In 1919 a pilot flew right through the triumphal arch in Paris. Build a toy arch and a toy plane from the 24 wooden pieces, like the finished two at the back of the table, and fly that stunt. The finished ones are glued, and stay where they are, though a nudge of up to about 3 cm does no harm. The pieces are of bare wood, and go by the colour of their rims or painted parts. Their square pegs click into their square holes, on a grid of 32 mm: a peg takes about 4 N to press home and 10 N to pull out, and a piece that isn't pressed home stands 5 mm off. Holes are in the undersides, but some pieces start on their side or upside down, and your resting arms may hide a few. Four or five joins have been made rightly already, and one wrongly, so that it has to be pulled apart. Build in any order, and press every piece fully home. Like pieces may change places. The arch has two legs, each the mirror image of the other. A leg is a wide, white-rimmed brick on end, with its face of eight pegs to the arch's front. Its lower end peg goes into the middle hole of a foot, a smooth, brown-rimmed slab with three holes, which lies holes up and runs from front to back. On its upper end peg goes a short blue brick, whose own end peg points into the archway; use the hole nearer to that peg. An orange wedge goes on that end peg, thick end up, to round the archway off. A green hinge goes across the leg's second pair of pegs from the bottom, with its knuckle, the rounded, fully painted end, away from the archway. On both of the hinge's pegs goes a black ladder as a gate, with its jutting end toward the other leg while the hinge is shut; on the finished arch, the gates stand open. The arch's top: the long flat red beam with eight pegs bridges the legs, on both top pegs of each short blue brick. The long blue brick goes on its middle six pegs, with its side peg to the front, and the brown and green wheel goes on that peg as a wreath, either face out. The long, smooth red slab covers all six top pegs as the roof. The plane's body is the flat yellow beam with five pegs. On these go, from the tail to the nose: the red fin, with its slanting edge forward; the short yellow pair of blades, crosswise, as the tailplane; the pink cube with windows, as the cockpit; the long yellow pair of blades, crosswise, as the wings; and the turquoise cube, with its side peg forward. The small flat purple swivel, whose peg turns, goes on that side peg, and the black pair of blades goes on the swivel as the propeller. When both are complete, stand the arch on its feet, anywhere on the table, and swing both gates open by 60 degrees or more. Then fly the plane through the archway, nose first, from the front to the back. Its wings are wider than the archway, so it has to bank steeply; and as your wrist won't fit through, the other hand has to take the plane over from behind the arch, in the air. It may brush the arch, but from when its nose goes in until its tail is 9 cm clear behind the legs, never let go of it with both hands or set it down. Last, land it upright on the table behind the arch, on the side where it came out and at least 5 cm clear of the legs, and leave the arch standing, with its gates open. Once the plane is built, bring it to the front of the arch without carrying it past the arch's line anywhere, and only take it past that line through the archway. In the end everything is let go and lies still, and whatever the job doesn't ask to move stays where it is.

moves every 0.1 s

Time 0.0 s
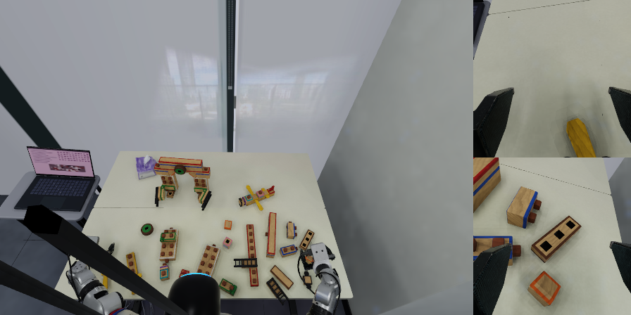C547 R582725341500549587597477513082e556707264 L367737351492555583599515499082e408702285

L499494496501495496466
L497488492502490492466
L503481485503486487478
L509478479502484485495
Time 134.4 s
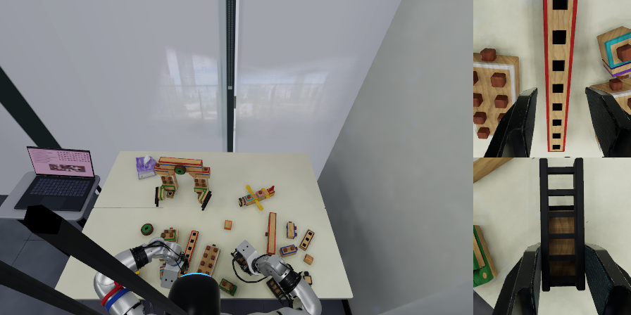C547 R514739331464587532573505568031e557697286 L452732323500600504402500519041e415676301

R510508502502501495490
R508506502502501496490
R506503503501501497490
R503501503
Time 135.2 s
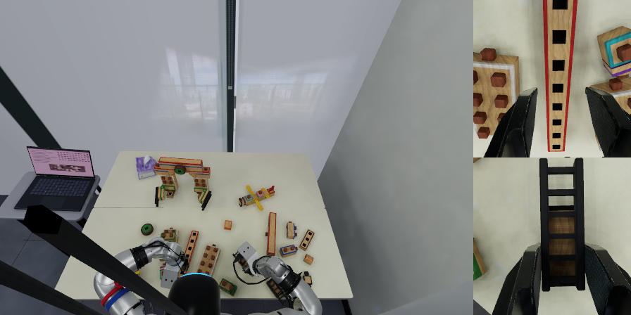C547 R516741331467588533573502568031e557697286 L452732323500600504402500519041e415676301

R502500502
hold
hold
R500504501
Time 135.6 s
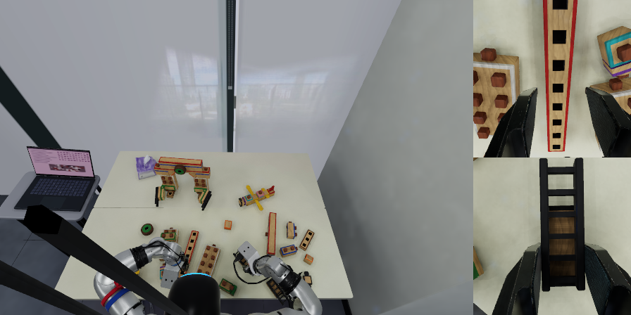C547 R516741331468588534573501568031e557697286 L452732323500600504402500519041e415676301

R500508501
R500511500
R500511499501500500490
R499507499
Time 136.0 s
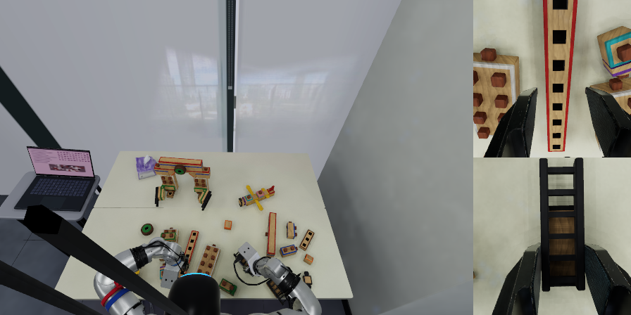C547 R517744331468588534574500567031e557698285 L452732323500600504402500519041e415676301

R499506499
R498506499
R498508499
R498506498499499501514
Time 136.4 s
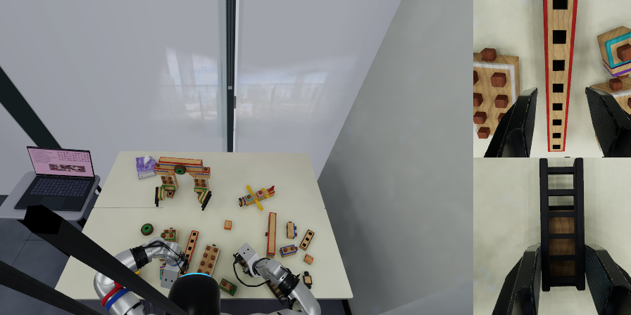C547 R516746331468588535574500568031e557699284 L452732323500600504402500519041e415676301

R500503498499499500511
R500502498499499500509
R501501498
R500501499
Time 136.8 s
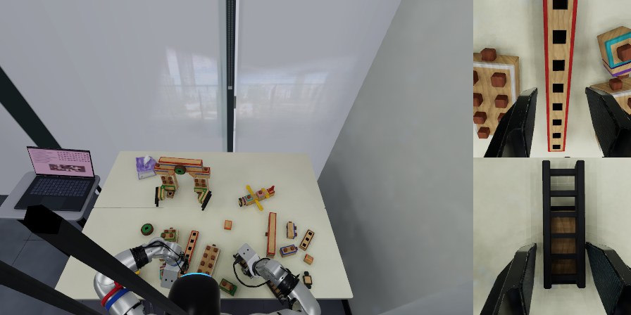C547 R516746331467588534573501568041e556700284 L452732323500600504402500519041e415676301

hold
hold
hold
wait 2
R501494499 L509497498497495496506
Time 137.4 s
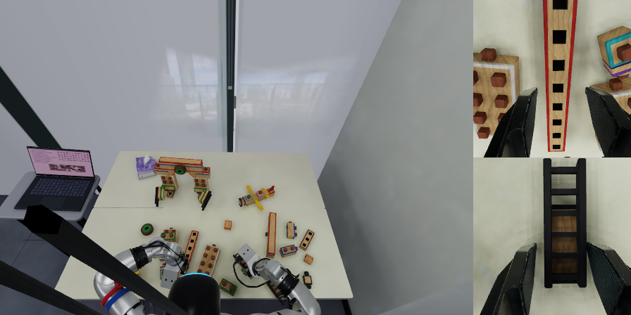C547 R516747331468588534573501568041e557699284 L452732323501600504402500519043e415676301

R502490498 L518495496495491492506
R502482497 L527494493492487488500
R501478496 L530494493491486486500
R505471495 L531494494491485485500
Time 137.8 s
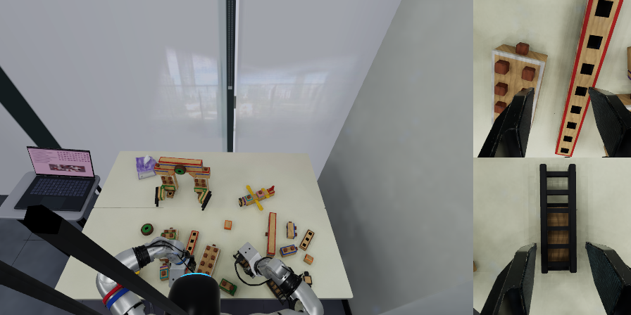C547 R518741330468589534573500568041e558696284 L461731321513599497401513505047e416676302

R508466494 L530494494490484486500
R514463496 L527495494490485488500
R518464497 L525495495490486489500
R518471500 L519496496492489491500
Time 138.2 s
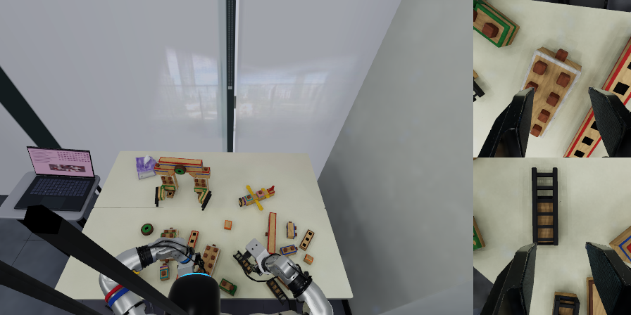C547 R523730329469589534573499568041e560687281 L469729320526596491404524488047e417677303

R509483502 L520495496491488491500
R503493503 L522495496489486490500
R501499501 L524495496487484490500
R502499502 L523495497486483490500
